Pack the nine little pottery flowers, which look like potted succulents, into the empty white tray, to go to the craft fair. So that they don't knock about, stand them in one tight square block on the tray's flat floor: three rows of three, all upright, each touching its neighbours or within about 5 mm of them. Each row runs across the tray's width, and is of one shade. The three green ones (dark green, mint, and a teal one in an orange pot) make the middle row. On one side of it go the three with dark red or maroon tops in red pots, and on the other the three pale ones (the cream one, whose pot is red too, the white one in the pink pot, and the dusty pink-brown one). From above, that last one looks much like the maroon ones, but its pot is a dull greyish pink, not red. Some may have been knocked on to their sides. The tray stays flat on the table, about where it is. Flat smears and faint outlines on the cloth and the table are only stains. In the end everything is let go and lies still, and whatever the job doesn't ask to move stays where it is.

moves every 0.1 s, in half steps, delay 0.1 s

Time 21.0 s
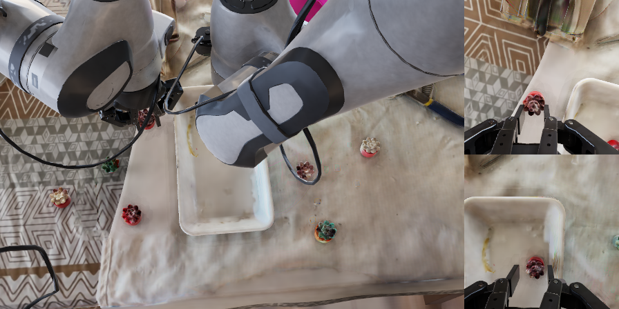C567 R509704351500600501599500510042e558552287 L470706355501600502594498535030e429556285

R549452437488510499500 L505448478496536502490
R560462427486510499512 L503460476496532502490
R566468417484514501512 L503468474496532504490
R573472408482516501510 L505472472494534502490
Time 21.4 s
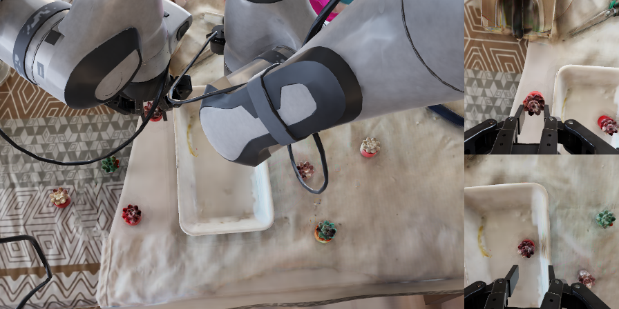C567 R514699344501600496600499502049e561548279 L474699355501600503599499516030e430553280

R562474421486512501500 L503476472494528502490
R564476419486514501500 L503476474494528502490
R567478415486516503500 L505476474494530502490
R573480408484518505500 L509476474494532502490
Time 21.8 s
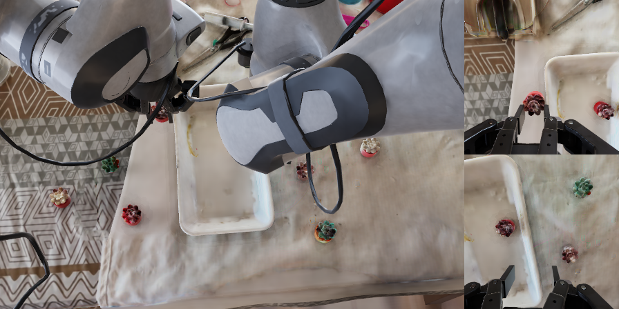C567 R522697335500599489600499492054e564546273 L477697354501600502600499501030e430552279

R564480421486514505500 L505476476496526502490
R564482421486516505500 L507478476496528504490
R566486419486516505500 L509480476496530504490
R571490414486518507500 L513480477496534504490
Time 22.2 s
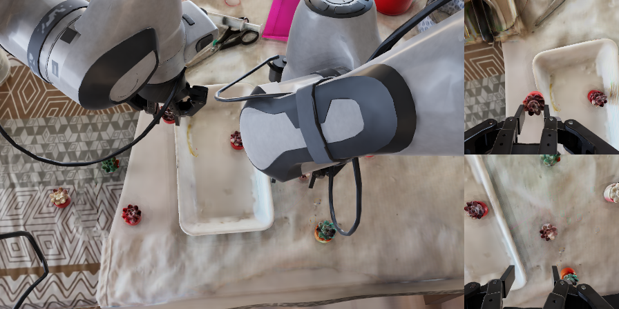C567 R531697325499598482598498482054e567544266 L480696352501600502599499488030e431552278

R558490427488514507500 L507482478496528504490
R556496429490512507500 L515484479496534504490
R552500429490512507500 L521486479496542504490
R541500442492508508500 L515486481496536504490
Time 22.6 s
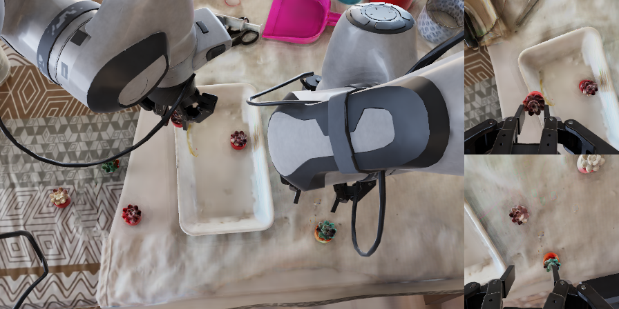C567 R539698316496597476596497474054e570543261 L484695350502600502596499473030e431552278

R530506456496504508500 L521490481496538504490
R520512467498502508500 L523496483496542504490
R511508477500500508500 L527502483496544504490
R509504484502500506500 L531506484496542504490
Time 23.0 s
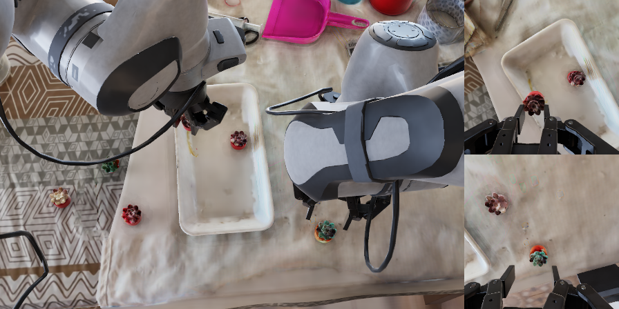C567 R543700310495596473595497470054e571543259 L488695349502600502590499456030e432552277

R507500490502498506500 L523506487496530504490
R504498492502498506500 L519510489494524504490
R504498492502498506500 L515512491494520504490
R504498492502498506500 L514512493494518504490
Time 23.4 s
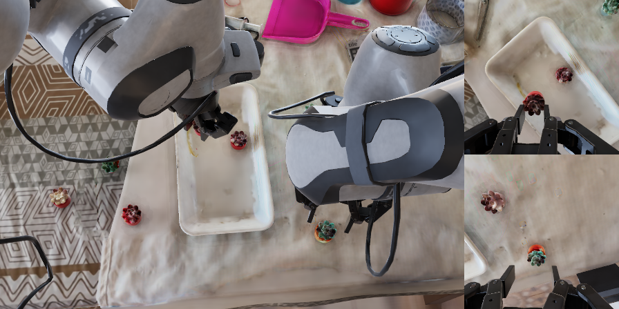C567 R544700310494596473595497470054e571543259 L492696347501600502583500444030e433553279

R504498494 L510510495496514504490
R504496496 L506510496496510504490
R502496498 L504510498496508504490
R500496498 L502512498496506504490
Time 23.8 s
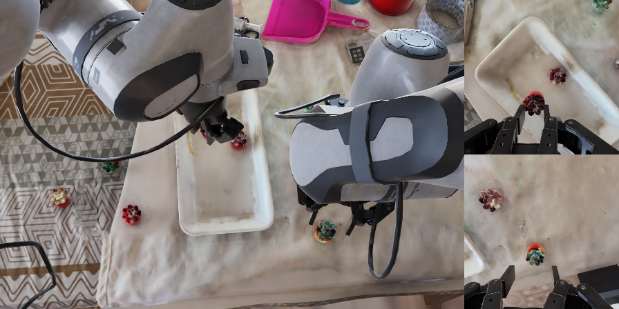C567 R544701309492596473596500471054e571543258 L495698347501600502580500439030e433554282

L502514500496504502490
L500510500
L498506500
hold
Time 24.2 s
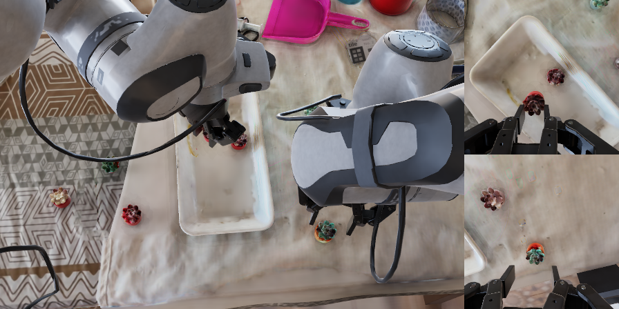C567 R544700309492596474596500471054e572543257 L496700346501600501579499438030e433555283

hold
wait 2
L502510500
L508522500
L512532501
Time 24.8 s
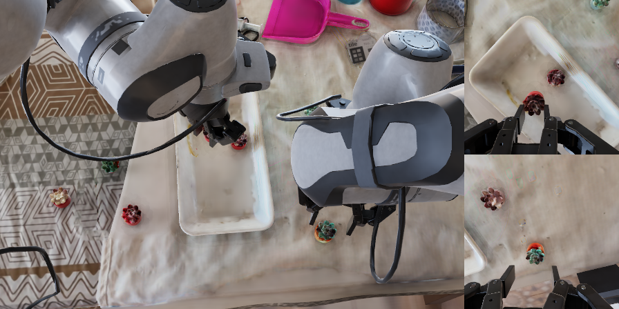C567 R544700309492596474596500471054e572543257 L496700347501600501578500438030e433556284

L514538501
L512534501
L510530503
L512520503
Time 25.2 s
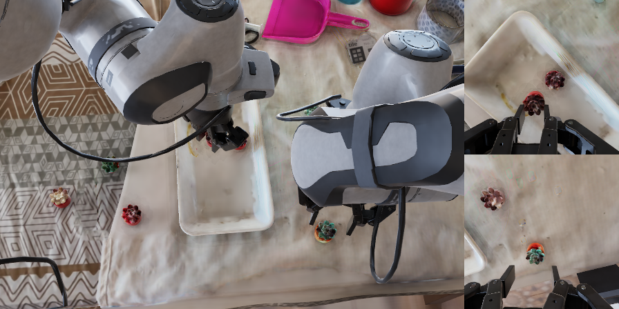C567 R544700309492596474596500471054e572543257 L497705346499600499578500437030e435558288

L514512505
L518506505
L518504505
L516504503
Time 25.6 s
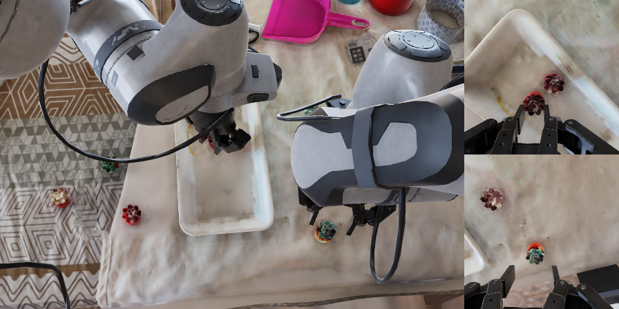C567 R544700309492596474596500471054e572543257 L498707347499600499578500437030e435560290

L514504503
R496516500 L512504503
R494530500 L510504503
R494540500 L508504502
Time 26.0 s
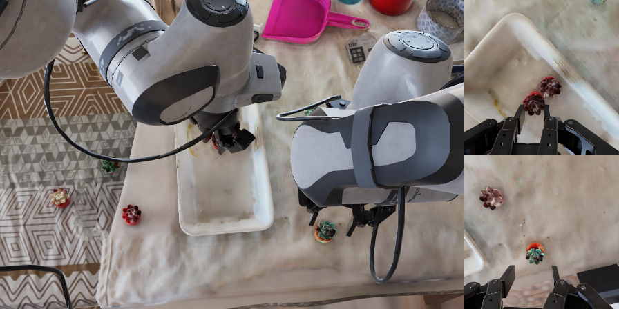C567 R544701309492596474596500471054e571543258 L499707347499600499578500437030e436561291

R494548500 L506504502
R496544500 L506502502
R496538502 L506502502
R494524504 L506502502
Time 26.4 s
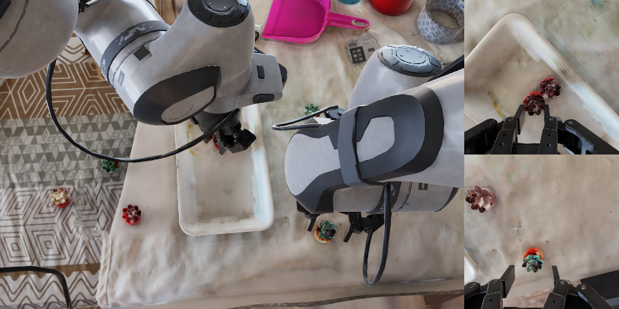C567 R544706308492596474595499469054e569544265 L500708347499600499578500437030e436561291

R494514506 L504502500
R492506508 L504502500502500500514
R494504508 L502502500500500500514
R494502508 L500500500500500500514
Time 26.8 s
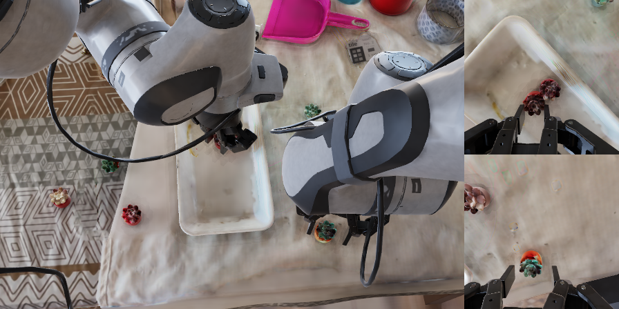C567 R544709307492596473595499469054e568545268 L500708347500600500578500438034e436561291

R494502508 L500500500500500500506
R496502506 L498500498
R498502504 L498500498
R500502502500500500464 L493492490
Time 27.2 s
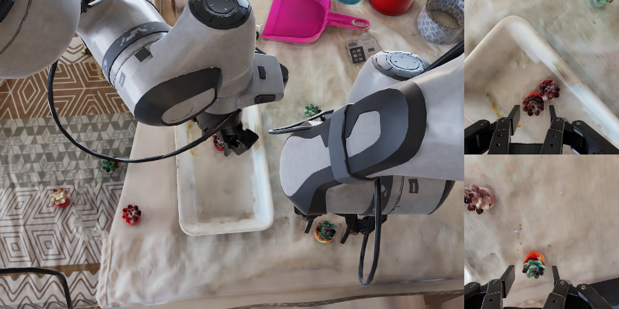C567 R543709308492596474596500471054e567545269 L500708347500600500578500438044e436561291

R502502502500500500464 L485486481
R502502502500500500467 L483474477
R502502502500500500476 L481464475
R502502500500500500485 L481450477
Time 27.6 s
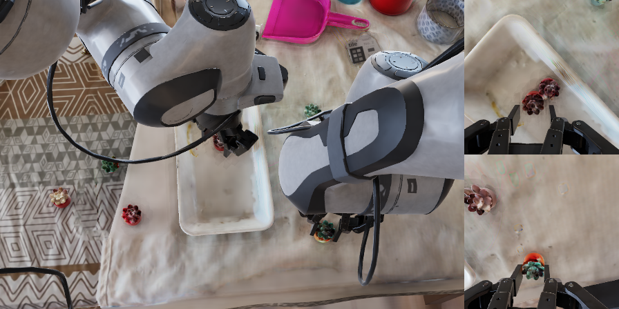C567 R543709308492596474596500471032e567545269 L500708347500600500578500438044e436561291

R502502500500500500487 L479442477
R498484502500500500487 L457440476498496500500
R496468502500500500487 L433442472498490502500
R479448511500494500490 L406452469498484504511
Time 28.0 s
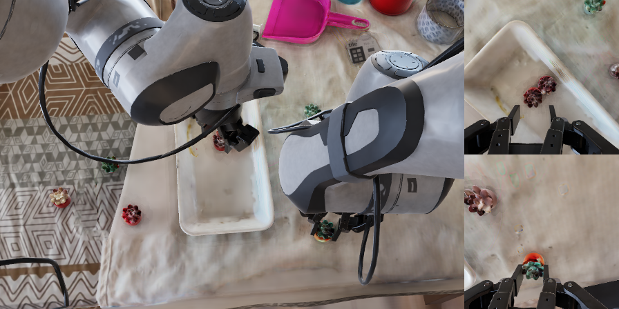C567 R543709309492596474596500471031e567545269 L500702346502600501580499440044e435557286

R465430516498488500490 L388462466498482506511
R457420520500484498490 L384470462498482504509
R445426525500482496490 L386478462500480504500
R436436529500480494490 L388484462500480502500
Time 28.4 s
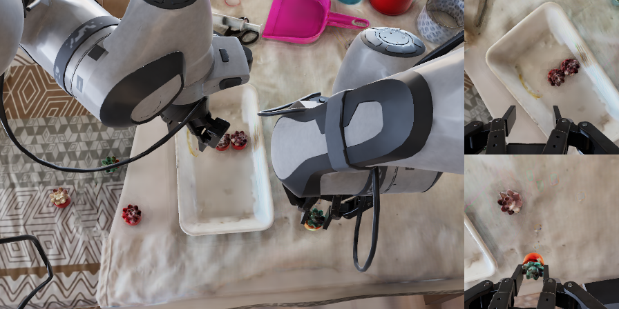C567 R538702312491596473597503478031e568544265 L486698344501600499586499449055e432552277

R430446532500478494490 L390488462502478502500
R451462523498484492490 L416490467502484502500
R449474525498484492490 L419494470502486502500
R444486529496482492490 L419498472502486502500
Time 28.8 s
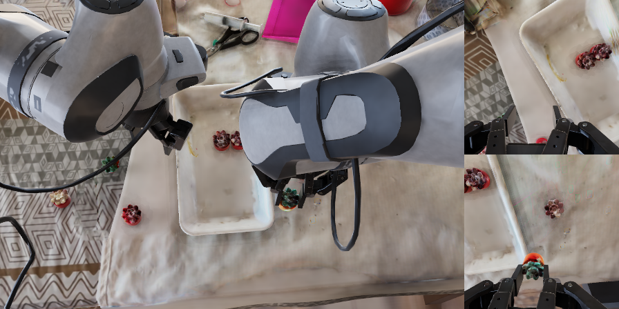C567 R527695318493596474599504489031e568544263 L473697342501600499591499459055e431548270

R432492536496480492490 L409502473500484502500
R446496529497484490490 L423502476500488502500
R444502533497484490490 L433504478500490502500
R444506535497484490490 L445508479502494500500
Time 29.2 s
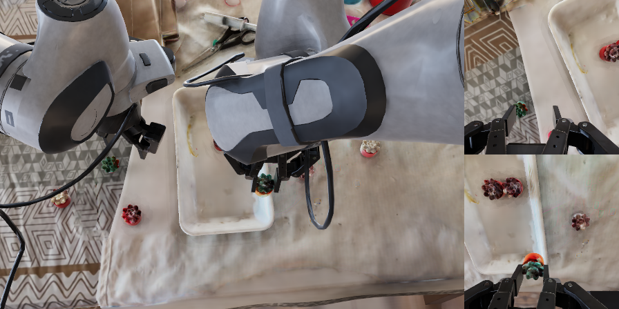C567 R517694323496597474600504499031e565545269 L463698340500600499594500467055e431547267

R444508537496486492490 L451510479502494500500
R450508531496488492490 L457508480
R460510528496492492490 L465508482
R471512524497494490490 L475508485
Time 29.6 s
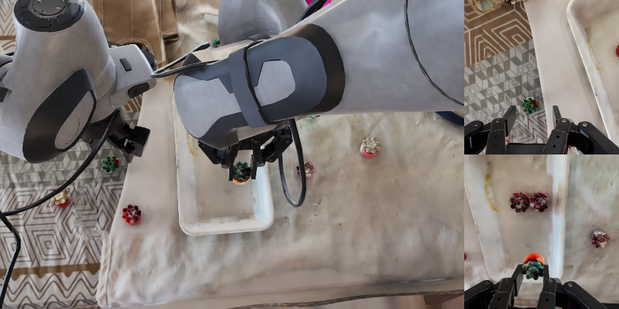C567 R509695328498596474600504508031e561548276 L458700339501600500596499471055e430547267

R479510521497496490490 L481510487
R483508517499496490490 L483510487
R487506513498498492490 L485512489
R494500508498498492490 L487512489
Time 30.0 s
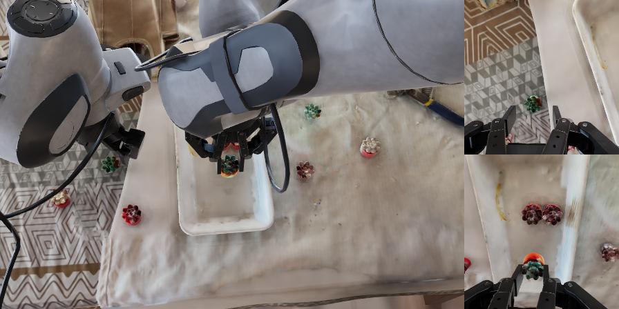C567 R505698332499596473599504511031e558550282 L456701338500600501596500471055e429547267

R498502506498500492490 L489510489
R500502506499500490490 L491508489
R502506508499500490490 L493506490
R502506508500502492490 L493504490
